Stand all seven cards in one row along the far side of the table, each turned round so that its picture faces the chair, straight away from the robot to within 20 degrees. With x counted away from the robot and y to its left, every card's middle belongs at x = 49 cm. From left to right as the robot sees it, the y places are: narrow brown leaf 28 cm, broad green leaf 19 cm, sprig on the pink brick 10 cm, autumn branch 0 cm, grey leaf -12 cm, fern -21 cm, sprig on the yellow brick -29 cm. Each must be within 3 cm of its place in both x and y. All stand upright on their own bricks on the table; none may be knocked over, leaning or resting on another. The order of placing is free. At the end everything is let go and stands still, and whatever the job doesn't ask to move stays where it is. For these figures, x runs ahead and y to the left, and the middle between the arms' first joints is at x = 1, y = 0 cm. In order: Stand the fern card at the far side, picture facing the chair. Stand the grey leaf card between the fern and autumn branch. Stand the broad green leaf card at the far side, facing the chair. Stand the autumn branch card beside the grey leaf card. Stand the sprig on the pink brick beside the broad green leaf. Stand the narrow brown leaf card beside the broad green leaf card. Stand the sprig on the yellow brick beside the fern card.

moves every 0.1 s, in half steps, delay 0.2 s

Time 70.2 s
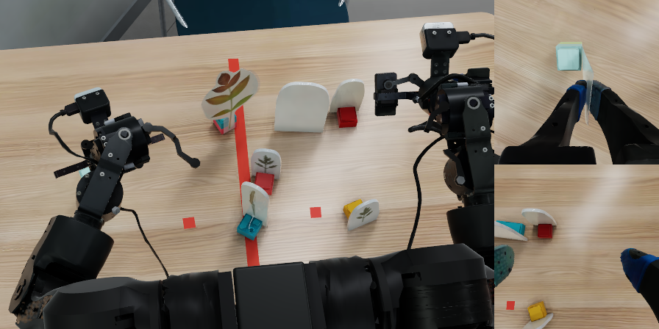C564 R562732394494574567600501508092e572708307 L441754369468590529586515549001e441710303

L457502507493462489500
L459502507494462487500
L457504507494462487500
L463508508494462487500
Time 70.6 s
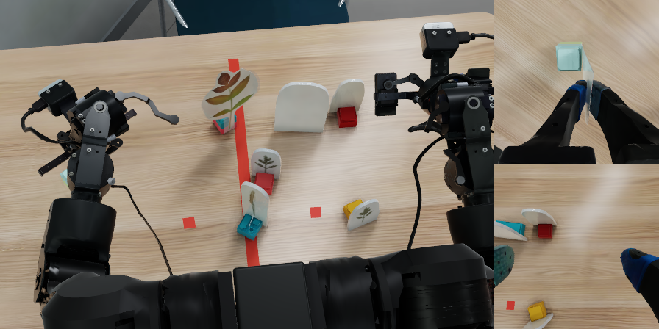C564 R562732394494574567600501508092e572708307 L433754371469593517571511570001e447709309

L465514506495466487500
L473518503497474488500
L478518499497480492500
L488514501497488496500
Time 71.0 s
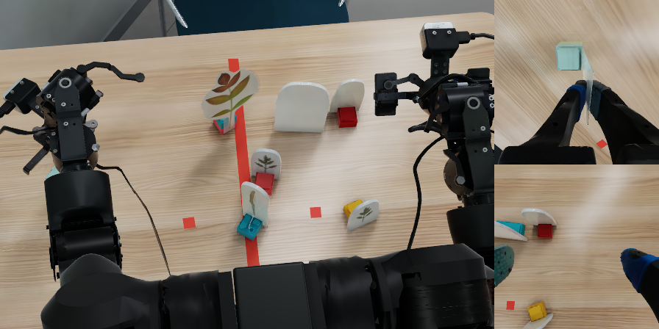C564 R562732394494574567600501508092e572708307 L425755373474596508552507585001e450705316

L494514499496492498500
L496516498498494498500
L496518498498496498500
L496516500498496498500e510490513
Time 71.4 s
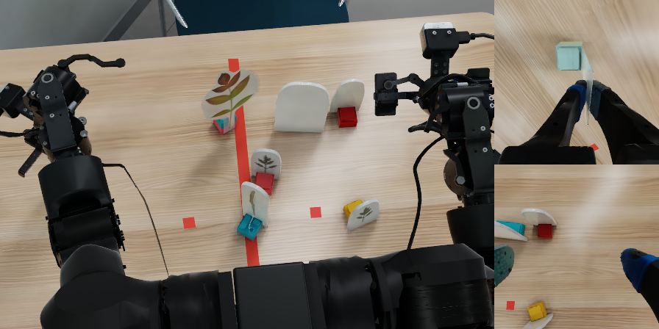C564 R562732394494574567600501508092e572708307 L423757374477597505545506589001e451702320

L500516500e512490514
L504516500
L500512498498502500540
L500506498498502500540
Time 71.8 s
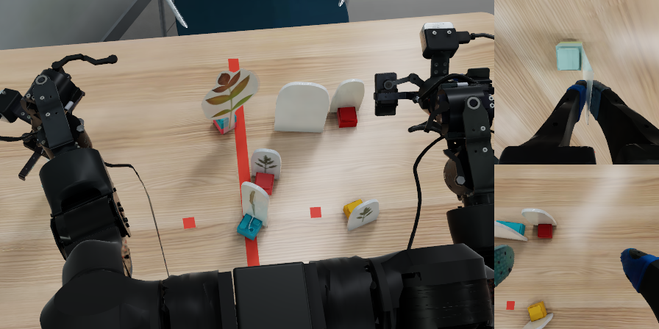C564 R562732394494574567600501508092e572708307 L422760374478597504542505591001e452701322

L500502500500502500534
L500502498500502502514
hold
L500504498
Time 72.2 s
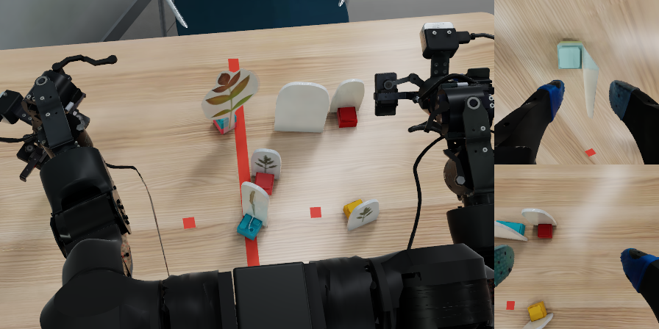C564 R562732394494574567600501508092e572708307 L422761374478597504542506591043e453700322

L500504496
hold
hold
hold
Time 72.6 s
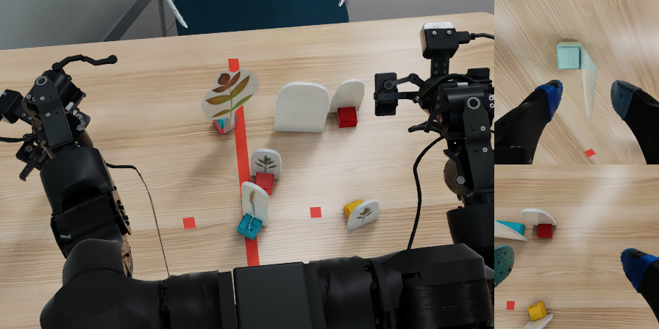C564 R562732394494574567600501508092e572708307 L422761374478597504542506591044e453700322

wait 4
L504466498
L511430495
L509432505507508507500
L511454509510516513500
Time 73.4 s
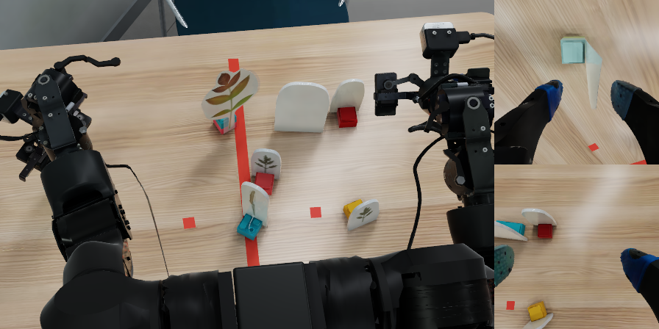C564 R562732394494574567600501508092e572708307 L423757373479598502543507590044e453702321

L513500506510524517500e541530479
L515526508514530518500e550536472
L520540500514530514500
L511536495516528516500
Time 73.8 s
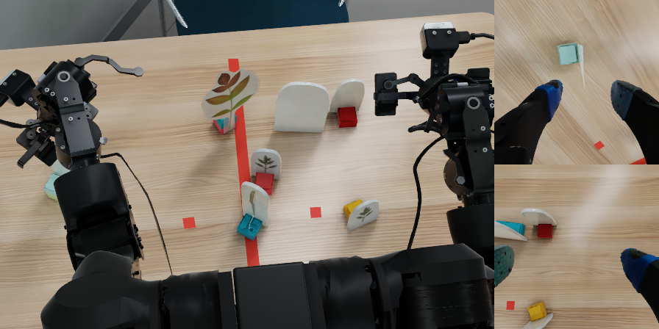C564 R562732394494574567600501508092e572708307 L425751375469594513555507583044e457707317

L511530493516530516500
L515526492516530516500
L510516485518530516500
L510512481518532514500
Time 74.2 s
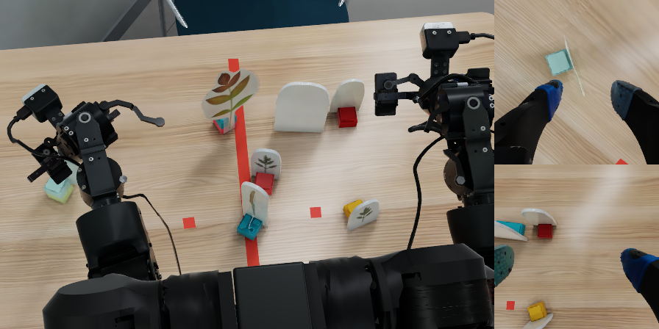C564 R562732394494574567600501508092e572708307 L427758374463588530571506570044e462714307

L505504478519532512500e473520422
L499498476519532512500e461514421
L487492474519532512500
L489494474517534508500
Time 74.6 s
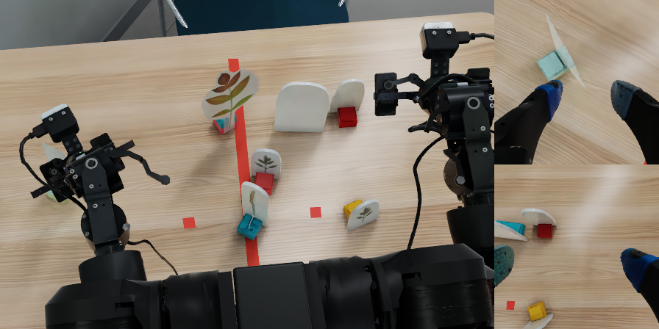C564 R562732394494574567600501508092e572708307 L430760371465579550585505553044e461719293

L479492477517534506500
L470490478516532504500
L466490484514534502500
L461490489512534499500
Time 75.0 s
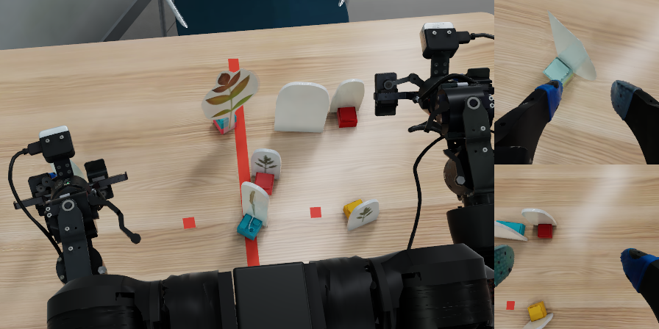C564 R562732394494574567600501508092e572708307 L428759366477570567596504529044e454719280

L457494491510534499500
L459496491506534497500
L462492495502534496500
L464484502502534496500
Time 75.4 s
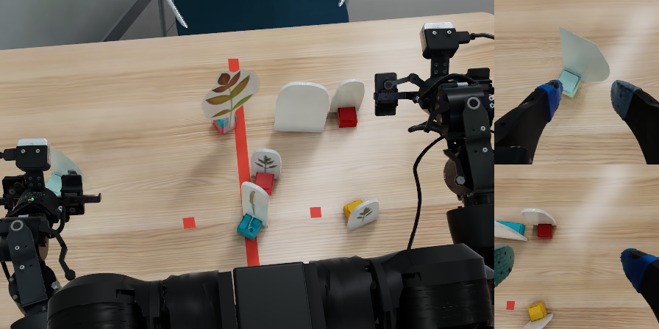C564 R562732394494574567600501508092e572708307 L423757365497564577600502501044e444715276

L475472509500534498500e431456524
L487472508494534499500e434450526
L503466508489536505540
L515458512489534507540
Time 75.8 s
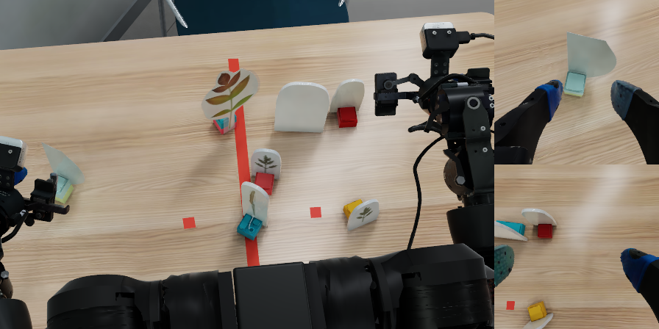C564 R562732394494574567600501508092e572708307 L418753364519565574597500475044e432708279

L509472509493520505529
L497488506498506504511
L500496504
L498494504
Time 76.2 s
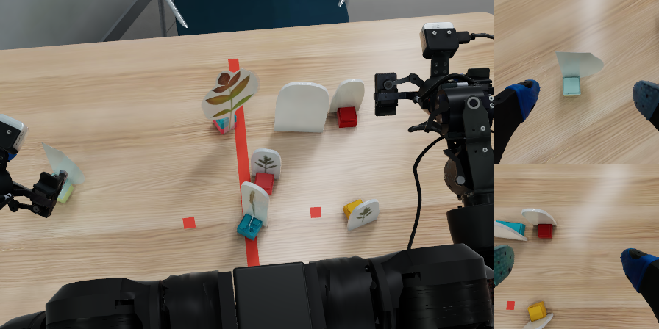C564 R562732394494574567600501508092e572708307 L420748366530570565590501457086e422699283

L496494503
L496494503
L496496503
L498496504
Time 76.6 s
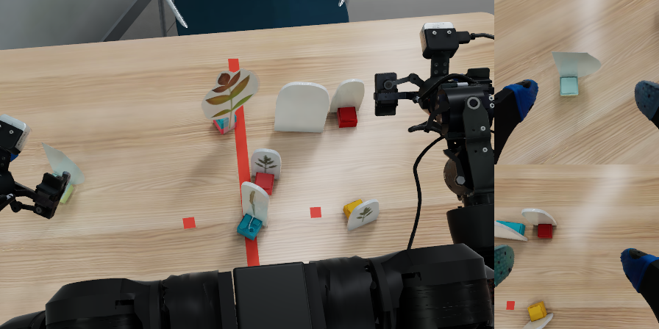C564 R562732394494574567600501508092e572708307 L420748366531570564590500457088e422699283

hold
hold
hold
L508524517500496500500
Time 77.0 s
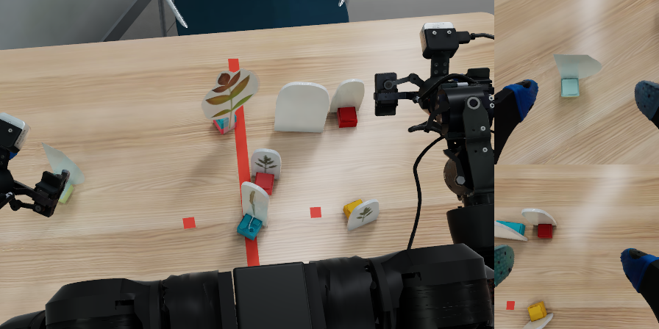C564 R562732394494574567600501508092e572708307 L420747366531570565590500457088e422699284

L516548532500492500500
L517540524500494498500
L511536522e505502529
L505540525e506498537
L508542519
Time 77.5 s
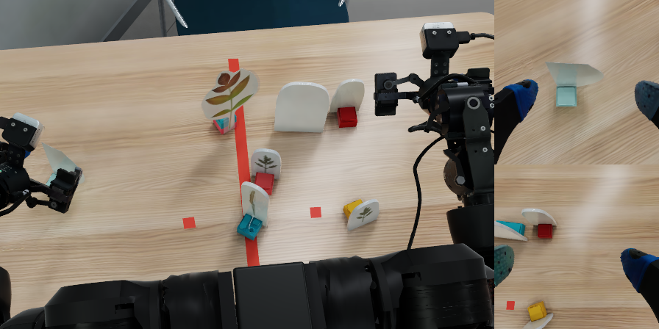C564 R562732394494574567600501508092e572708307 L423754371529569566592500460088e426702288

L508534517
L508526517
L505518511
L505512505500500500484e496492514
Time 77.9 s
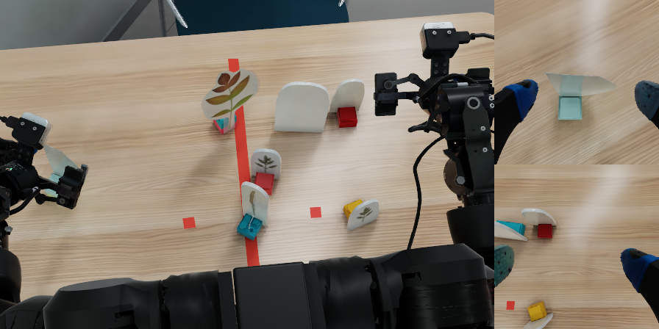C564 R562732394494574567600501508092e572708307 L423761375528569567592501461088e427702294

L503508504500502500484e493488511
L500506500498502502460
L498502502500500502460
L502500500500500500460
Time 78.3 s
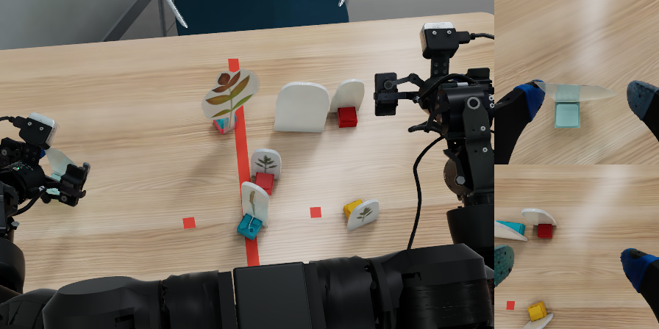C564 R562732394494574567600501508092e572708307 L425764376528569566592500460068e428702297

L502500500500500500460
L500500500500500500460
L502484502
L503464504
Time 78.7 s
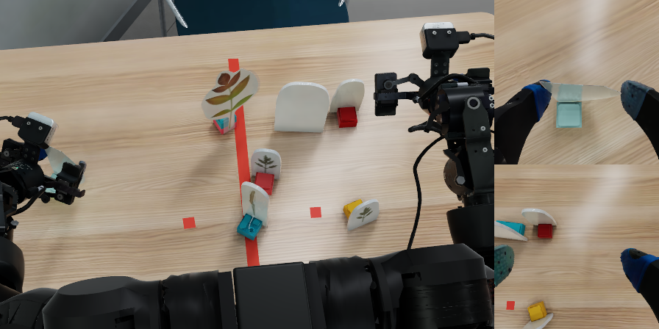C564 R562732394494574567600501508092e572708307 L424764376528569566592500461062e427701297

L505468505
L504488500
L502504496
hold
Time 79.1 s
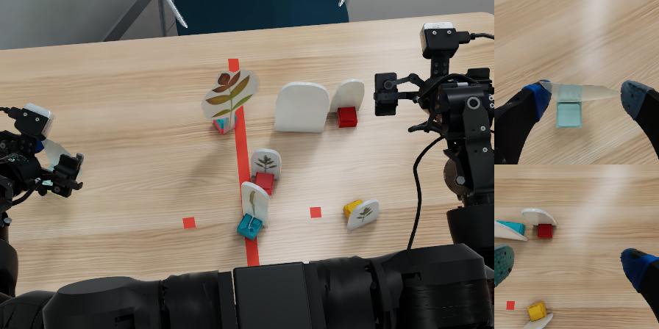C564 R562732394494574567600501508092e572708307 L424759377528569566592501461062e426700296

hold
L520490521500488500490
L535480543500478500490
L545474544504486497490
L543482545502484498490
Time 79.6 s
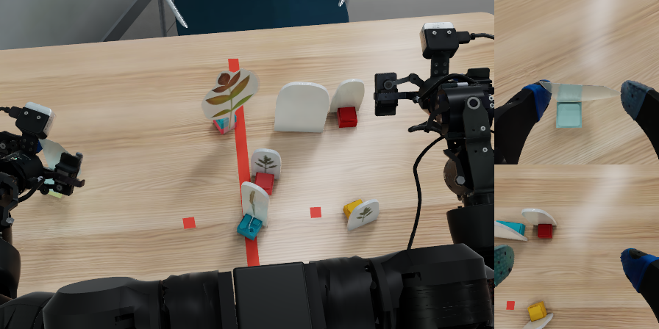C564 R562732394494574567600501508092e572708307 L425759379522571567595502467062e427701296

L536488555502474500490
L549484560504478498490
L547490560502480498490
L541496563502476500490
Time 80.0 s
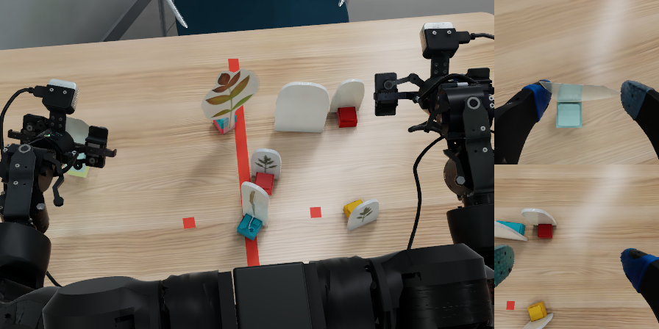C564 R562732394494574567600501508092e572708307 L433757388512570570598500482062e432704300

L539502557500476500490
L533510544500482500490
L520514535500484502490
L513514528500486502490
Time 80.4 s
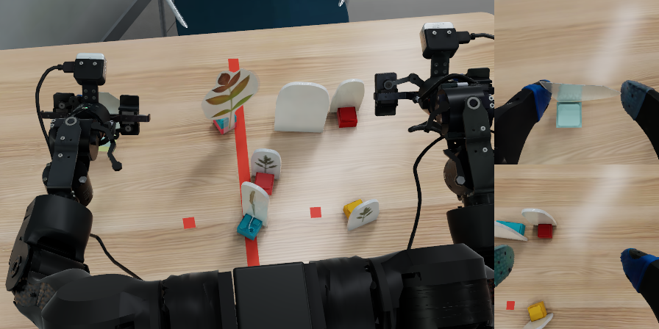C564 R562732394494574567600501508092e572708307 L442756399502569572600500498062e441706309

L513510526500490502490
L510506519500494502490
L505508511
L499512506
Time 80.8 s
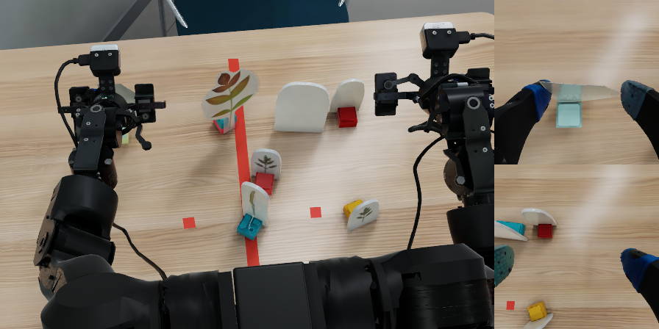C564 R562732394494574567600501508092e572708307 L445759404495569572600500507062e448705316

L500514504500498502490
L502508504
L503506504
L502506504
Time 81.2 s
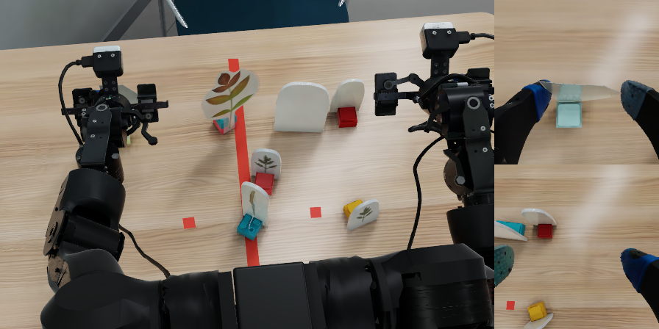C564 R562732394494574567600501508092e572708307 L445761405493570571600500509062e450704318

L503506504
L502504504
L502498504502502502529
L502498502500502502529
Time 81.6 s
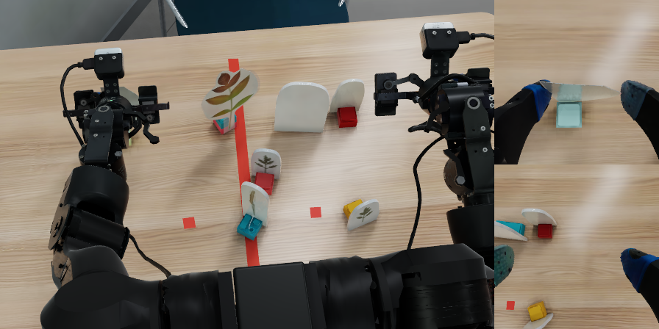C564 R562732394494574567600501508092e572708307 L445763405493570571600500510062e452703320

L502498502500502500524
L502498502502502500506
hold
hold
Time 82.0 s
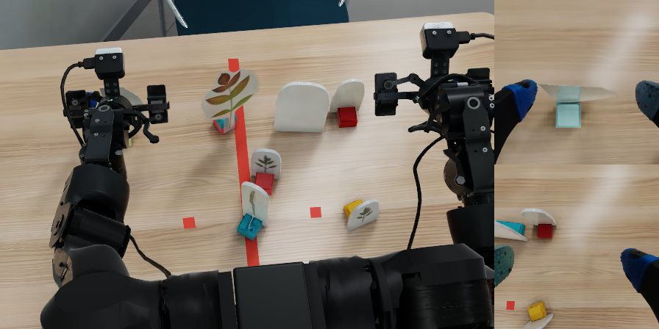C564 R562732394494574567600501508092e572708307 L445763406493570572600500509089e452703320

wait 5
L502470482
L502442464
L510414453502502498500
L518400448502506496500
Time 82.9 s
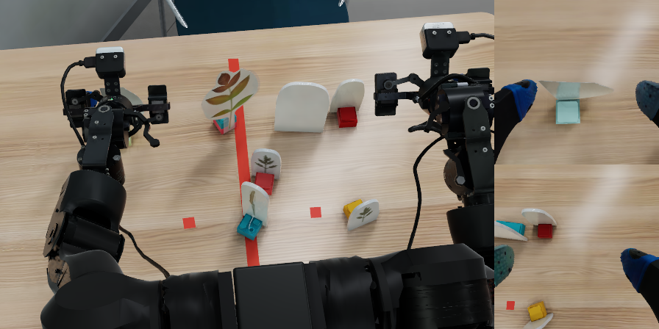C564 R562732394494574567600501508092e572708307 L445760404493570571600502508090e449705316

L538416468502520496472
L550440488499532494473
L557458495495538493484
L550456500498536498500
